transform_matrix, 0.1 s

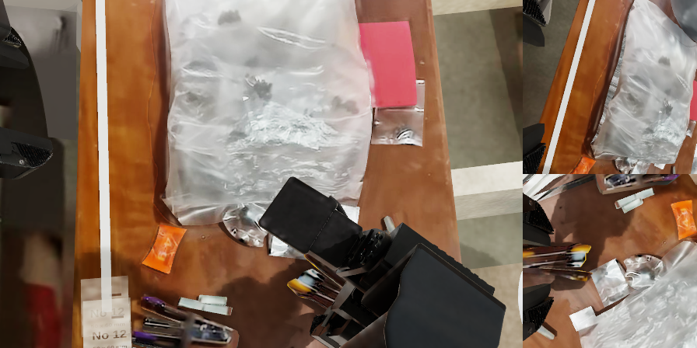R 320 -92 24, 10 17 -98, 89 -46 1, 45. L 463 227 91, 22 -47 -85, -91 -42 0, 82. Camera 187 -21 917, 27 3 -96, 11 -99 0
right matrix: 0.449 0.888 0.101 0.320 0.871 -0.460 0.170 -0.092 0.197 0.012 -0.980 0.024; gripper: 0.045
left matrix: 0.362 -0.906 0.218 0.463 -0.773 -0.422 -0.473 0.227 0.521 0.003 -0.854 0.091; gripper: 0.082

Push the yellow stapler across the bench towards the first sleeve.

right matrix: 0.450 0.888 0.093 0.316 0.871 -0.460 0.174 -0.092 0.197 0.003 -0.980 0.015; gripper: 0.023
left matrix: 0.362 -0.907 0.217 0.463 -0.774 -0.422 -0.473 0.227 0.520 0.003 -0.854 0.091
